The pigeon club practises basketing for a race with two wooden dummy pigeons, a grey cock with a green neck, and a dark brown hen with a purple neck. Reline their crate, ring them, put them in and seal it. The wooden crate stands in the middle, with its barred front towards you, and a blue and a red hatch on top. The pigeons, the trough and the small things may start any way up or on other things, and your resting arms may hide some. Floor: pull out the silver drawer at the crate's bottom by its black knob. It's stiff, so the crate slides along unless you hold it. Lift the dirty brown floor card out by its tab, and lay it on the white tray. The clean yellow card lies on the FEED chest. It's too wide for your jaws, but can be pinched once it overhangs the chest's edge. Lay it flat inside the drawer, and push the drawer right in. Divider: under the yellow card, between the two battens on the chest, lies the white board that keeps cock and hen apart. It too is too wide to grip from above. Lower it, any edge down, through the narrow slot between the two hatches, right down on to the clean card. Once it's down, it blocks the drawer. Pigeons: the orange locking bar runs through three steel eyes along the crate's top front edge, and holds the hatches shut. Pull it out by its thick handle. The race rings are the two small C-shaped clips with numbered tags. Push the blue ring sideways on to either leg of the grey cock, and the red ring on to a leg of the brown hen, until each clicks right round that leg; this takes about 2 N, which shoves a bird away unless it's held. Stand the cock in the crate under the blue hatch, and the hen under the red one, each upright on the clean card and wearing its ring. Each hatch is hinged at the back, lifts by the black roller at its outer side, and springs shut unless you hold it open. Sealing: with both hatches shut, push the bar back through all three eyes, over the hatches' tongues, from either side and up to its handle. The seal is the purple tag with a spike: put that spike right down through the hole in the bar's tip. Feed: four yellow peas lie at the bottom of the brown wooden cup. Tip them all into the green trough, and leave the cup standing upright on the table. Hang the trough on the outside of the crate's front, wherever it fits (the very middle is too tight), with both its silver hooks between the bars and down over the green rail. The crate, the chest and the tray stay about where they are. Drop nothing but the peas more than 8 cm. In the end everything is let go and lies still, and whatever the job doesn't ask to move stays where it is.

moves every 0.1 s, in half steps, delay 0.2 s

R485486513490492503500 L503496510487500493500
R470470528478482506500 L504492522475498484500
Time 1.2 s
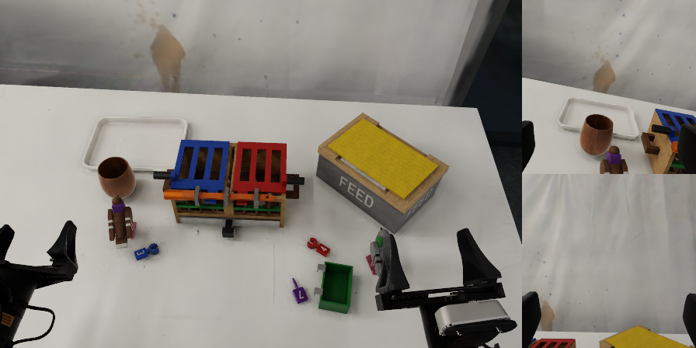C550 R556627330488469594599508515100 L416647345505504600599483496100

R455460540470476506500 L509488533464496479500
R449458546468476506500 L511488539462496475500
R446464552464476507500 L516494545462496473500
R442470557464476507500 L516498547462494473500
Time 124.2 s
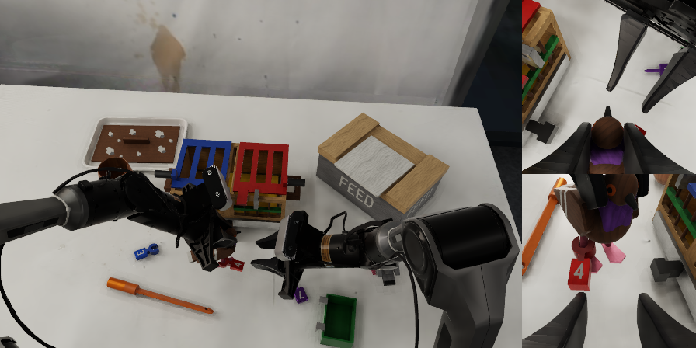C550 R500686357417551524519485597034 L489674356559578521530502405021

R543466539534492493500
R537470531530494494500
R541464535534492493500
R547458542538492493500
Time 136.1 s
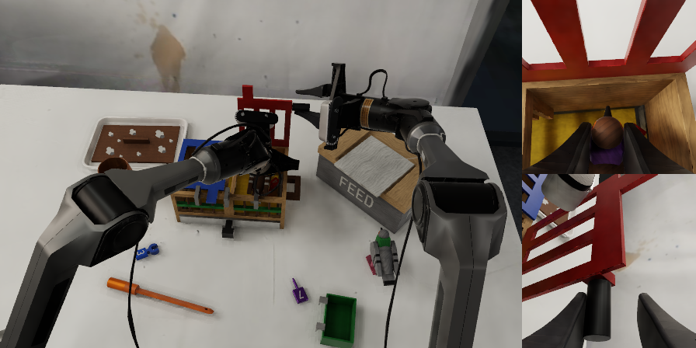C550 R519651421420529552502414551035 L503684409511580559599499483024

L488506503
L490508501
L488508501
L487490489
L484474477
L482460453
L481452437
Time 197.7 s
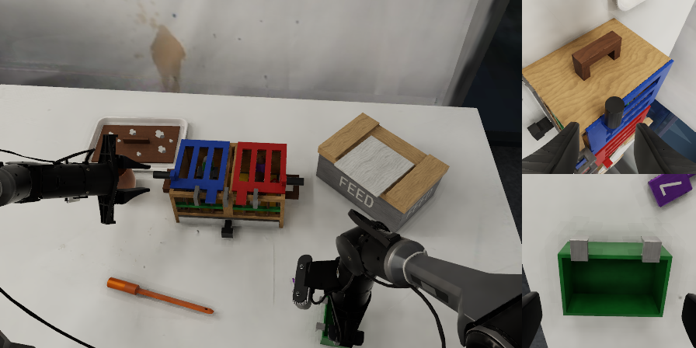C550 R537696328502600497518502598098 L444673390564558550505432573038

R494536504
R494530504
R494518504
R494508502
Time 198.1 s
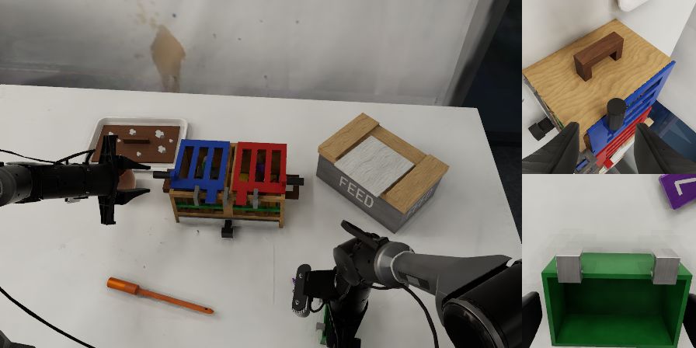C550 R537703328502600498518502598098 L444673390564558549505433574038

R496502502502500500460
R496500502502500500460
R496500502502500500460
R496500502502500500460
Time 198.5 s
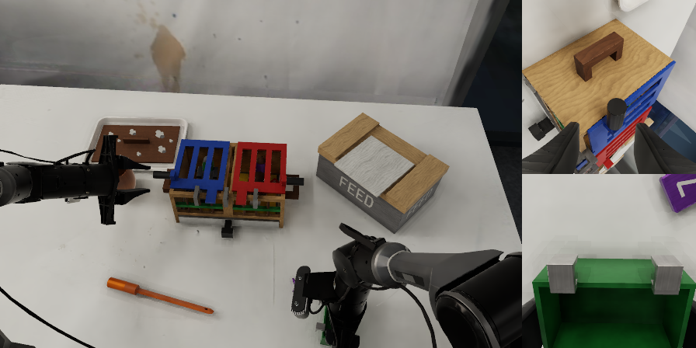C550 R537704328502600498518502598084 L444673390564558549505433574038

R496500500502500500460
R496478502
R496458504502502500490
R497454518502516502490
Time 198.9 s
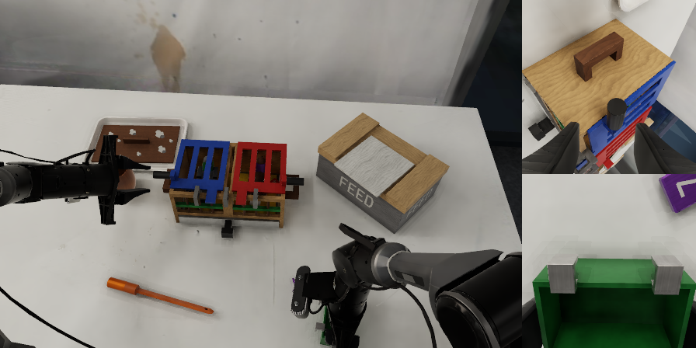C550 R537704328502600498519502598084 L444673390564558549505433574038

R499460532502532502490
R499474542504542502490
R501482544504548502490
R501490544502550500490
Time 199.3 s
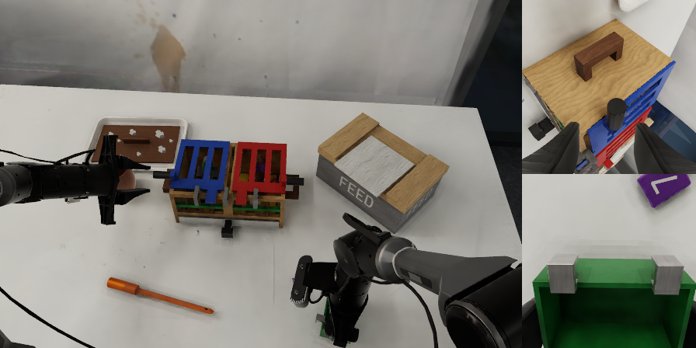C550 R537698331502600498531501595084 L444673390564558549505433574038

R501494544502550500490
R502494546502550500490
R502494546502550500490
R502494546502548502490
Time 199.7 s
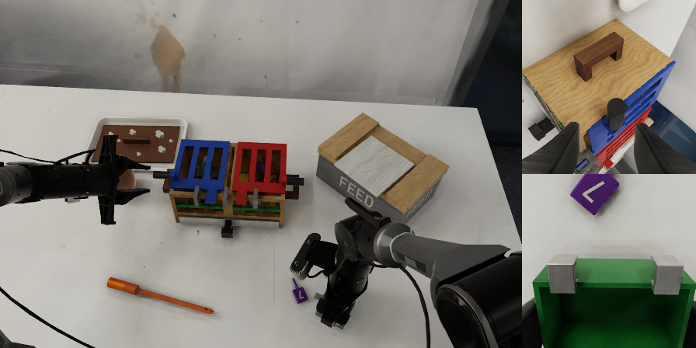C550 R538698338501600498556501583084 L444673390564558549505433574038

R503492544502548502490
R501492544502550502490
R502492546502550500490
R502494546502550500490
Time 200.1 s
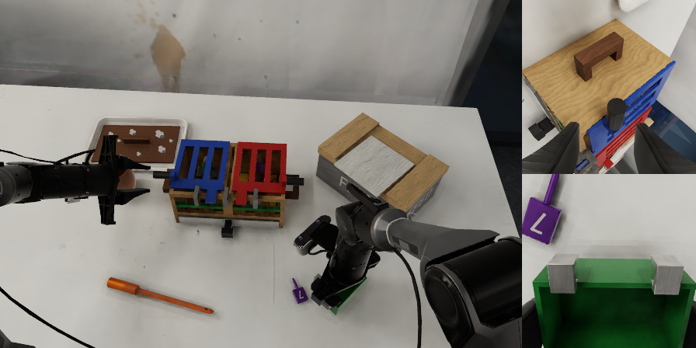C550 R539698344501600498576501565084 L444673390564558549505433574038

R502494546502550500490
R504492546502550502490
R504492546502550502490
R502492546502550502490
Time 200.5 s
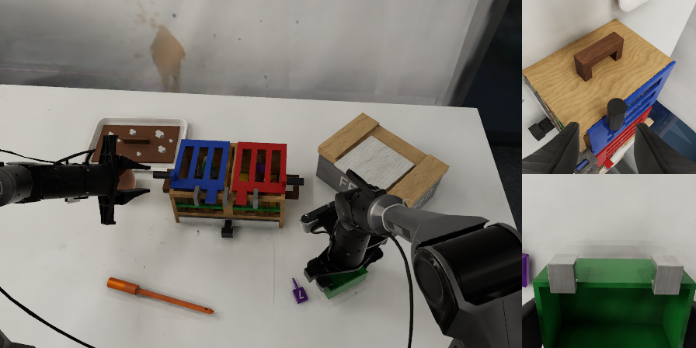C550 R539699351500600498591501542084 L444673390564558549505433574038

R501492544502550500490
R501492544502550500490
R502492546502550500490
R503490544502546502490
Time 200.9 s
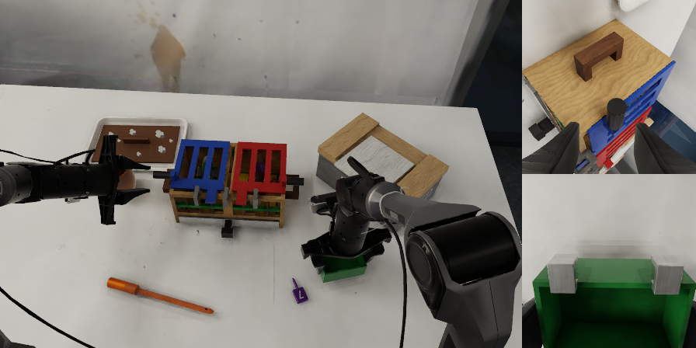C550 R540699357499600498599501516084 L444673390564558549505433574038

R503490538502542502490
R503490532502534500490
R500490522502522500490
R500490520502520500490
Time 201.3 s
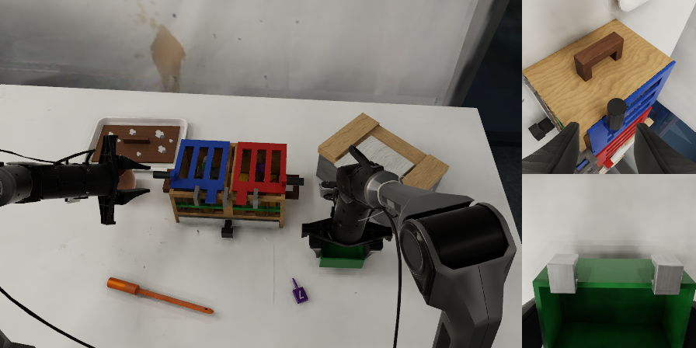C550 R541699363499600498600501492084 L444673390564558549505433574038

R500492522502520500490
R500490526504524500490
R500490526504524500490
R502490522502520500490
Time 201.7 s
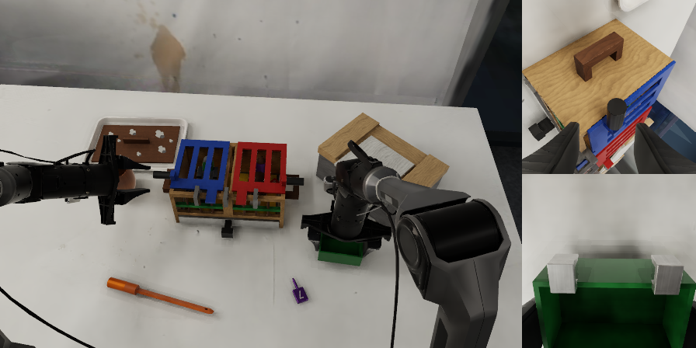C550 R541699365499600498598501481084 L444673390564558549505433574038

R501490516502512500490
R501490512502506500490
R499490510
R499490508
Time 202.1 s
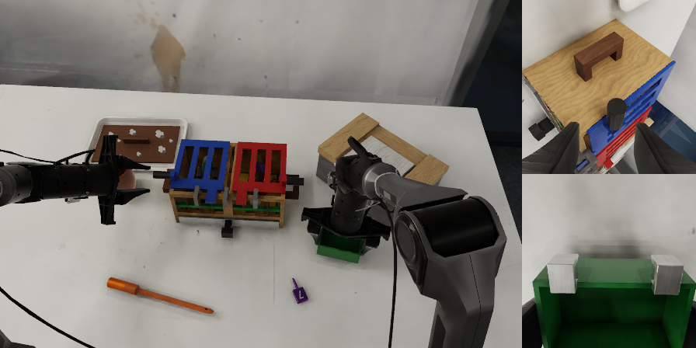C550 R541699367499600498597501474084 L444673390564558549505433574038

R499490508
R499490508
R499490508
R499490508
R499490508
R500494506
R500496502
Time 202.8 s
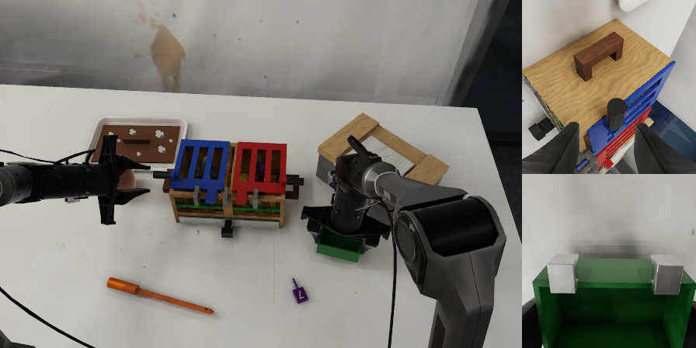C550 R541699368498600498596501473084 L444673390564558549505433574038

R500496502
hold
hold
R500496502
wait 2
R500510500500498502490 L496504500505500514540
R498522498500498504490 L490508501510498527540
R498526496 L484510501515498539540
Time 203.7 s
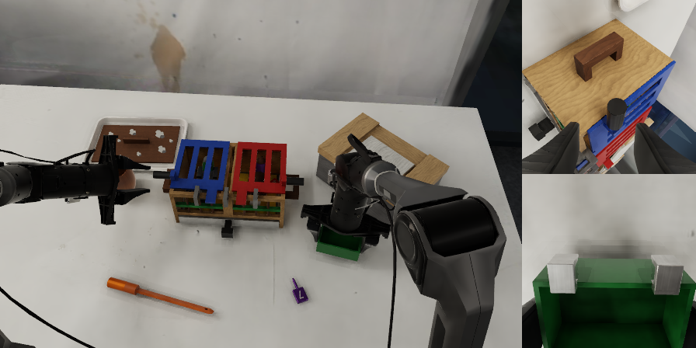C550 R541698368498600498596501473084 L444674390564559549505433574053

R500530494 L484508499517498543527
R500528494 L482504501520498545514
R500524496 L480502502520498545500
R500518496 L478498502520498545500
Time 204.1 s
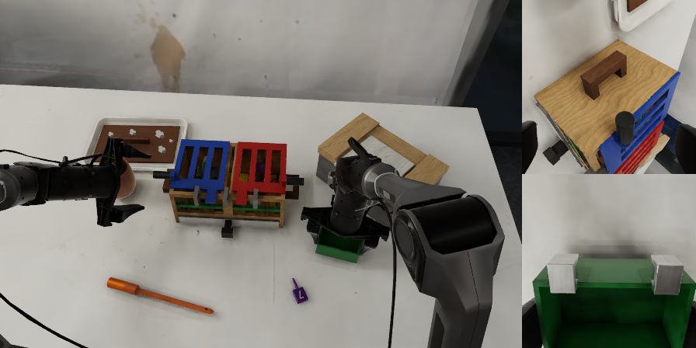C550 R541701368498600499596502473084 L442676390551567554519430569099

R500514496 L478496502522498544500
R502512494498500502516 L478492502524500544500
R502512494498500502516 L478490502524500544500
R502510494498500500513 L476484504525500542500
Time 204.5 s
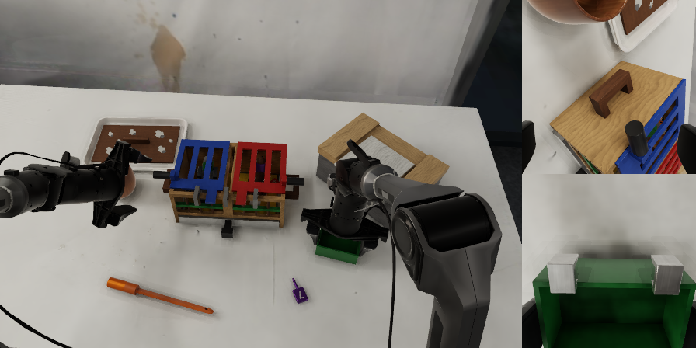C550 R541702368497600499596502473085 L440677390535572560537430562099

R500508496 L476482504525500542500
R500508496 L476478504528500544500
R500508496 L474474504528498544500
R500478496 L474472504530498544500
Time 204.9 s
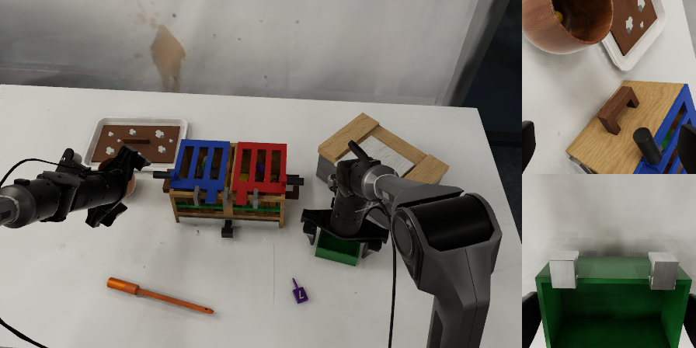C550 R541703368497600499596503473098 L437676390520571568554434552099

R502450494 L474472504530498544500
R506424498502500500500 L474472506531498542500
R510408501506500500500 L474470506531500542500
R533416507516502495500 L478474506527500538500
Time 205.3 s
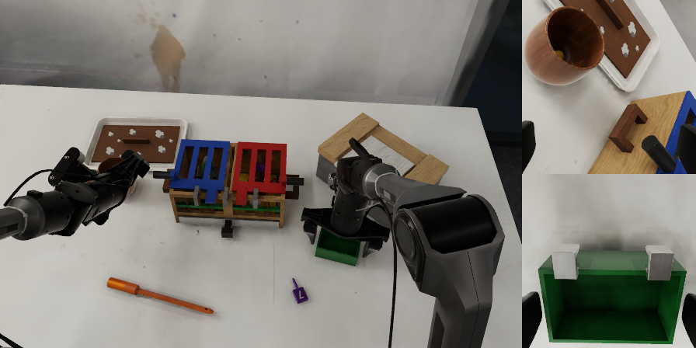C550 R541697367497600498596503473098 L434674390505565576570443544099

R555426512523502490500 L480478506523500534500
R565436513527502488500 L482484505520500530500
R571442510527502488500 L482494503517500533500
R571444512529502488500 L484502503515502533500
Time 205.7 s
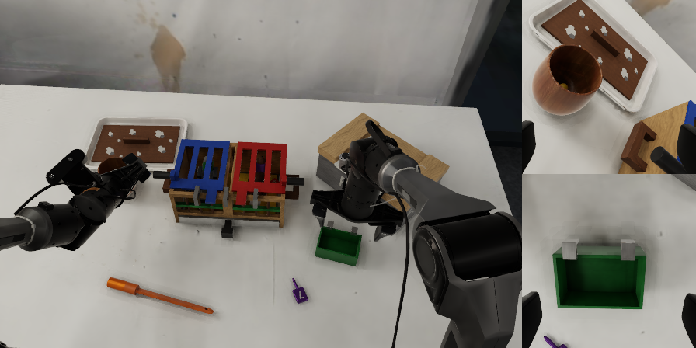C550 R547684369500600509596503472098 L432672390495556583580453537099

R569444515531502488500 L484504503515502533500
R569444515531502488500 L486508503513502533500
R570442517531500486500 L486512503511502533500
R567442515531500486500 L488514503511502533500
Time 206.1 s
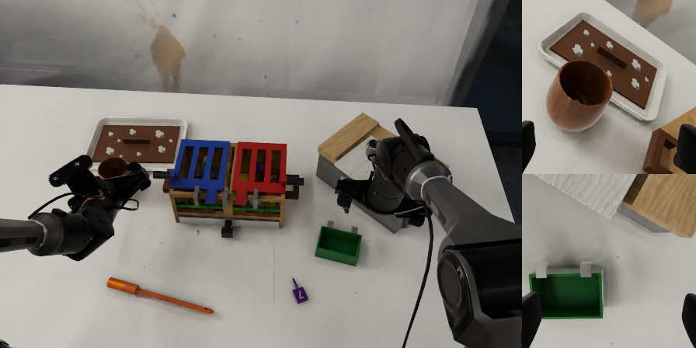C550 R558675371506597524595502469098 L429674390487550586588466533099

R569442515531500486500 L488520503509504533500
R570440517533500487500 L488526503507506534500
R568442517531500488500 L490528503504506532500
R568440517531500486500 L492528507504506530500
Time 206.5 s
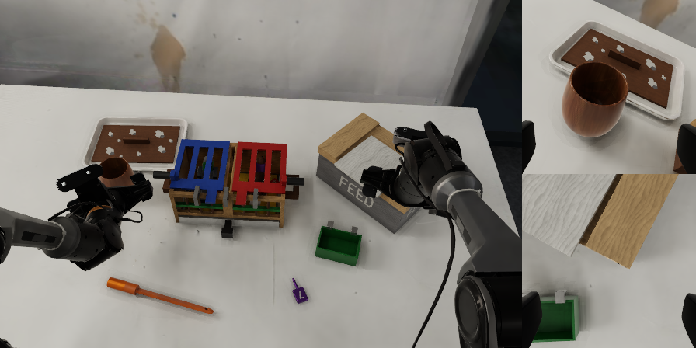C550 R569666374512591540595501468098 L427680390480547586593482531099

R567438515531500486500 L493528513504506526500
R565440515531500486500 L493526515504504524500
R565438515533500485500 L494516521505504516500
R565438515533500485500 L496504528509502509500
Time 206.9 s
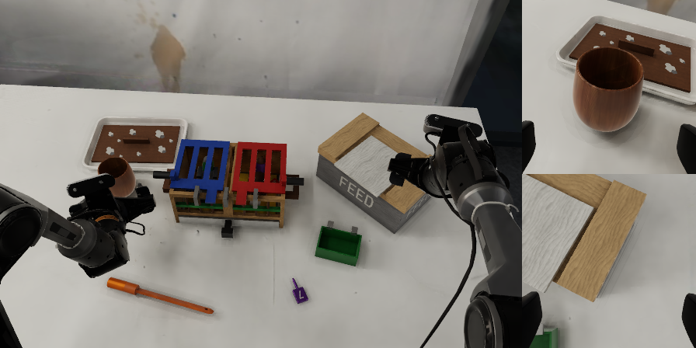C550 R581656376519582554594501466098 L426687390476546586596497528099

R559440513531500488500 L497496532510502503500
R539456511521500490500 L496490526510500501500
R531462510519500492500 L497486518510500499500
R529466508517500493500 L499484512510500499500
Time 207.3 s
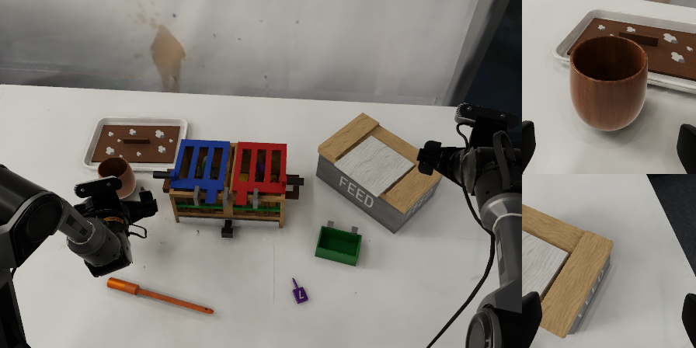C550 R591648378524572565594500465098 L425691393476546586596502526099

R529464508517500493500 L499484510508500499500
R525468506516500495500 L499482508508498499500
R521472506514498495500 L499484508508498499500
R517474507512498495500 L501484508508498499500
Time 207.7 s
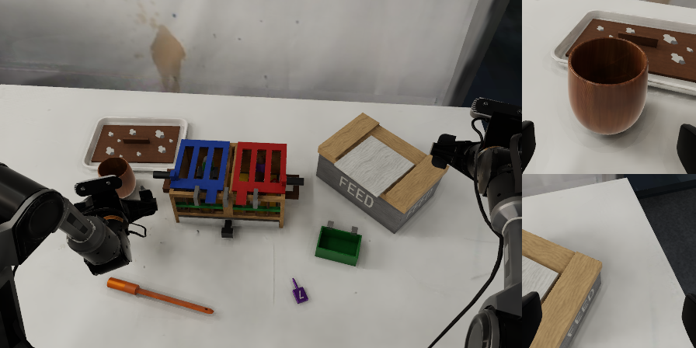C550 R595644379526566570594500465098 L425691394476545586597502526099

R514474505512500495500 L501484508508498499500
R514474505512500495500 L501484508508498499500
R516472505512500495500 L501484508508500499500
R514474505512500495500 L501484508508500499500
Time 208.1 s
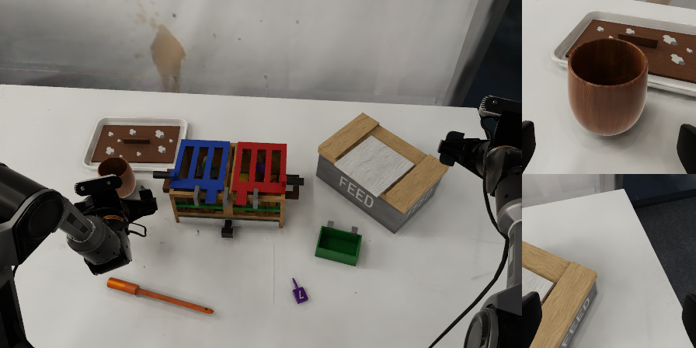C550 R598642380527563572594500465098 L425691394476545586597501526099

R508478505510500495500 L500484506508498499500
R504480504508500495500 L498484506508498499500
R504484502506500498500 L498484506508498499500
R502484502506500498500 L500484506508500499500
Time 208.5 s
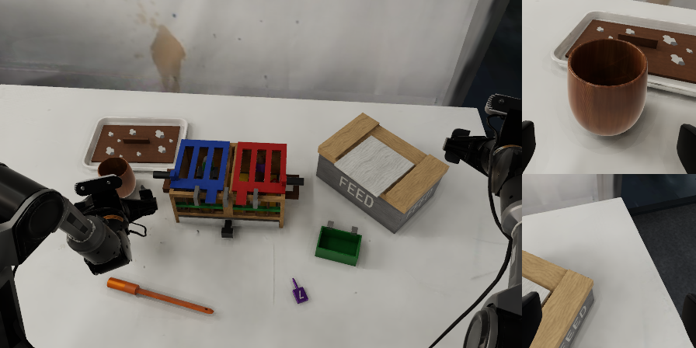C550 R599641380528561574594500465098 L425690394476545586597501526099

R502484502506500498500 L498484506508498499500
R502484502506500498500 L498484506508498499500
R502484502506500498500 L498484506508498499500
R502486502506500498500 L498484506508498499500
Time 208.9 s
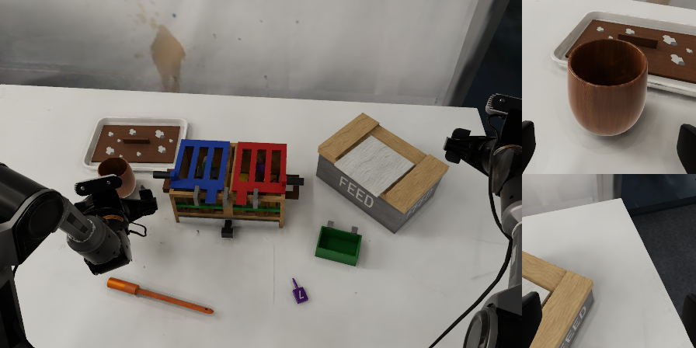C550 R599641380528561574594501465098 L425690394476545586597501526099

R502484502506500498500 L498484506508498499500
R502486502506500496500 L498484506508498499500
R502486502506500496500 L498484506508498499500
R502486502 L500486506508498499500
R502488502 L500490504
R500488500 L502494504
R500488500 L502496502
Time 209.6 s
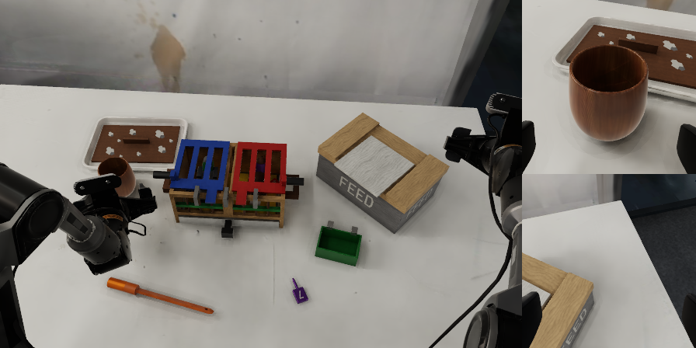C550 R599641381528560575594501465098 L425689394476543587596501527099

R502488500
R500490500
R500490502
R502490500
R500490500
R500490502
R500490502
R500490500
R500490500
R500490502 L495508516
R500490502 L493514533
R500490500 L489522543
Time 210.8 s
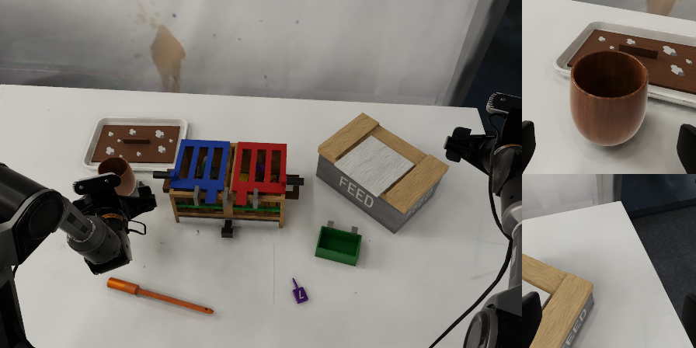C550 R599640381528560575594500465098 L425689395475542587596500527099

R500490500 L488524547
R500490502 L492520531
R500490502 L494520527
R500490500 L494520525
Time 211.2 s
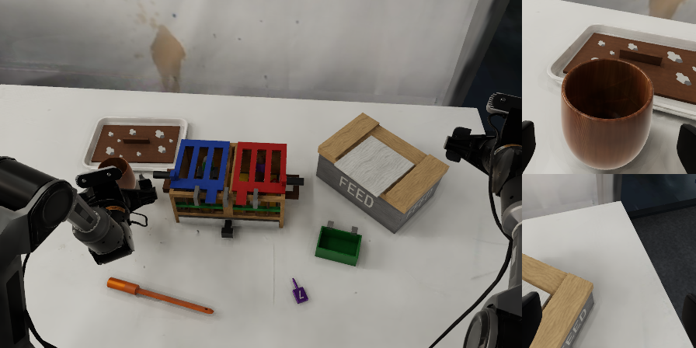C550 R599640380528560575594500465098 L423691402474540588596500528099

R500490500 L492522527
R500490502 L495518518
R500490502 L495518514496504500500
R500490500 L497516512
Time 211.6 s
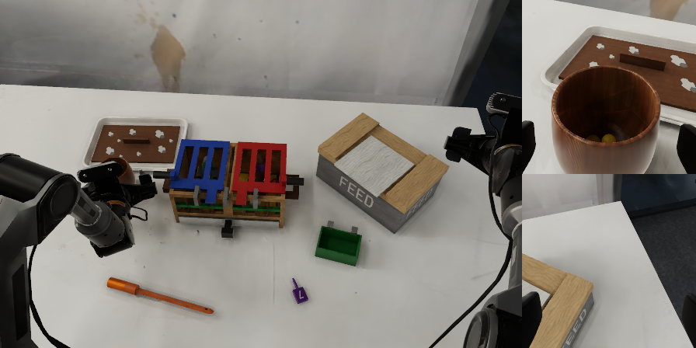C550 R599640380528560575594500465098 L422693407475540588596500528099

R500490500 L497516512
R500490502 L497516514
R500490502 L495516514
R500490500 L495516512
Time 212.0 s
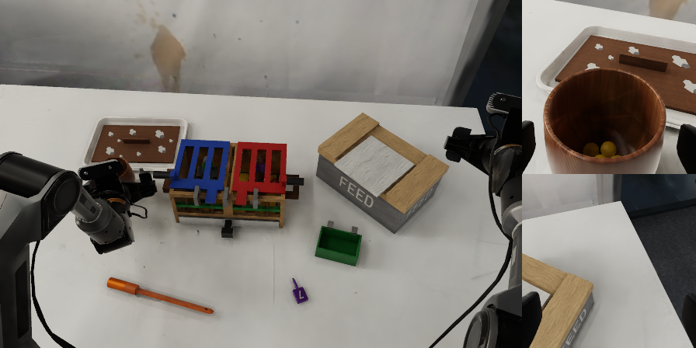C550 R599640380528560575594500465098 L422694409475540588596500527099

R500490500 L496512506
R500490502 L498510502
R500490502 L500510498
R500490500 L500510498
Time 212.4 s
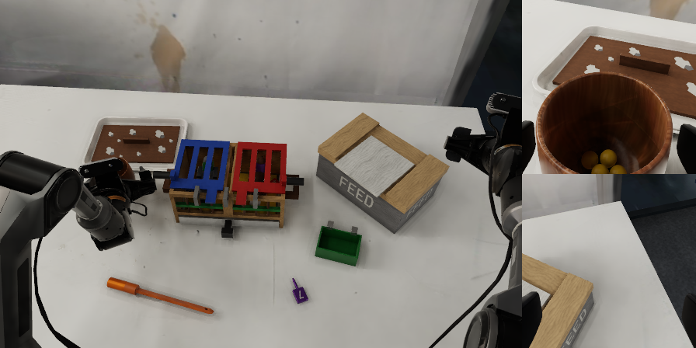C550 R599640380528560575594500465098 L421695411475540588596500527099

R500490500 L500510498
R500490502 L500510498
R500490502 L500510498
R500490500 L500508498
R500490500 L500506498
R500490502
R500490502
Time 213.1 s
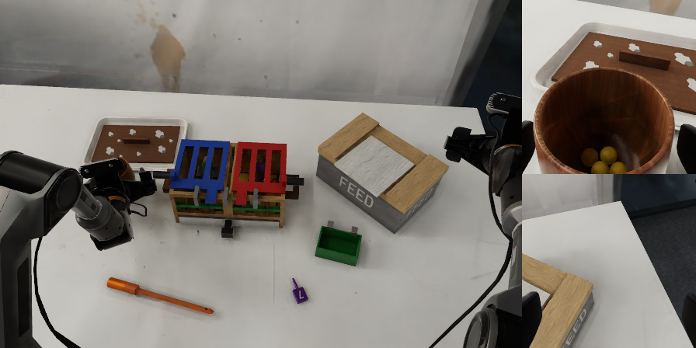C550 R599640380528560575594500465098 L421696410476541588596500526099

R500490500
R500490500
R500490502
R500490502
R500490500 L498500500498500500460
R500490502 L498500500498500500460
R500490502 L500500500500500500460
R500490500 L500498500500500502460
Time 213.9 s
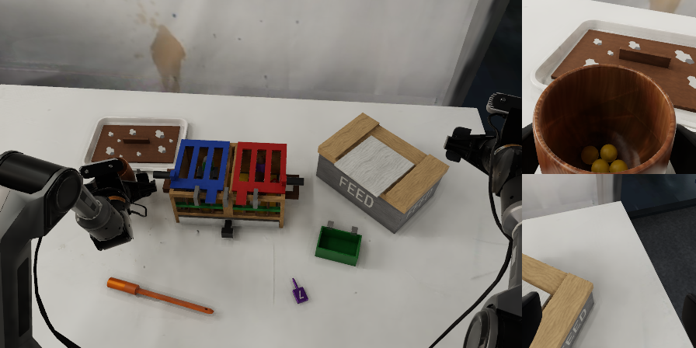C550 R599640380528560575594500465098 L421696410476542587596500526076

R500490500 L500498500500500502460
R500490502 L500498502500500502460
R500490502 L492486497
R500490500 L481472493
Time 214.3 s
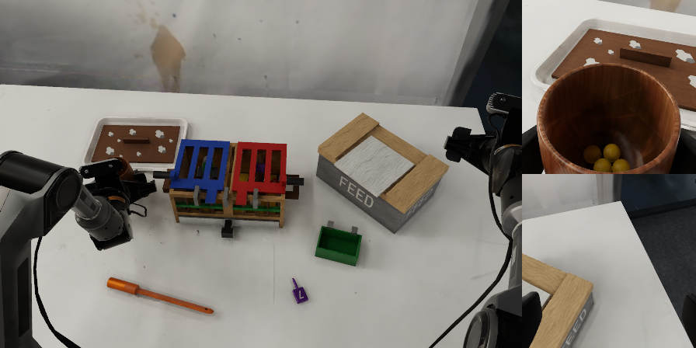C550 R599640380528560575594500465098 L421696410476542587596500526076

R500490500 L469452488
R500490502 L463432487
R500490502 L461418489
R500490500 L461416491
R500490502 L481428467502504498490
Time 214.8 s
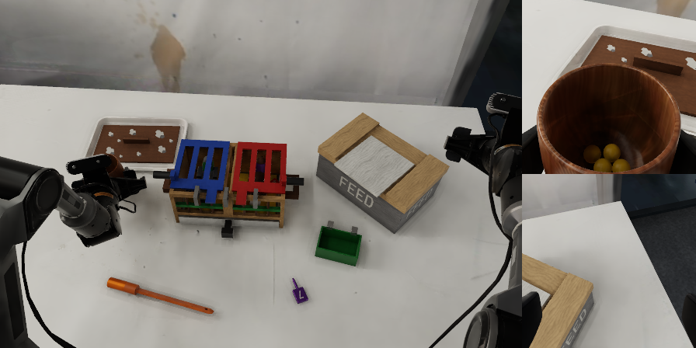C550 R599640380528560575594500465098 L415689408475544587596500528076

R500490502 L503442442500506494490
R500490500 L518454424499508492490
R500490500 L516468447500506494490
R500490502 L526470450501506492490
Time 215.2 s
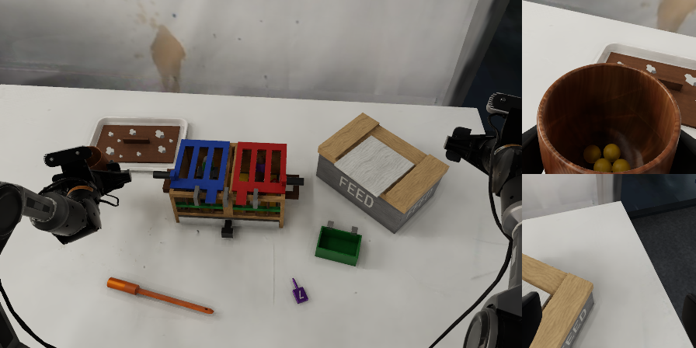C550 R599640380528560575594500465098 L413680401478545586597497526076

R500490502 L538466445501508488490
R500490500 L547462432501508484490
R500490500 L532472451501506488490
R500490502 L539478457499506488490
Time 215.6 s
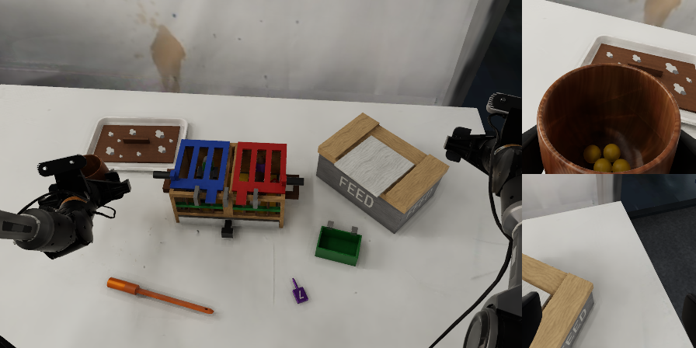C550 R599640380528560575594500465098 L419676391485547587597491521076

R500490502 L553480456499508488490
R500490500 L566478449499508486490
R500490500 L545482462499506490490
R500490502 L548486466499504488490
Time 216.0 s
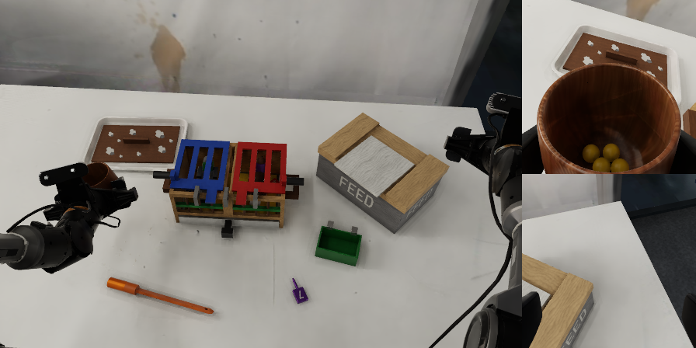C550 R599640380528560575594500465098 L427673384493549587597485517076

R500490502 L559488465499506486490
R500490500 L575488460497508484490
R500490500 L550486472499504490490
R500490502 L550484478501504490490
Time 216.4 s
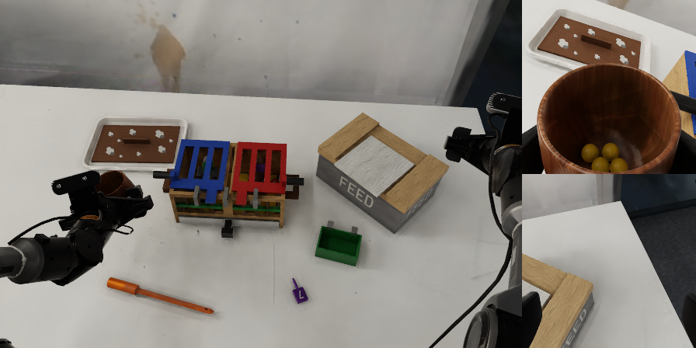C550 R599640380528560575594500465098 L437673378500553585596477514076

R500490502 L561480481503504488490
R500490500 L577478478503506484490
R500490500 L555482484503504488490
R500490502 L555486486503504490490
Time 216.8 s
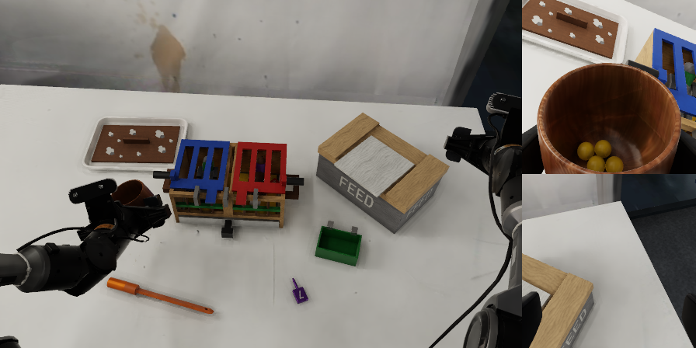C550 R599640380528560575594500465098 L448672373507554584595471510076

R500490502 L565492483501504488490
R500490500 L577492480501504484490
R500490500 L555492486501502488490
R500490502 L555492486499502488490
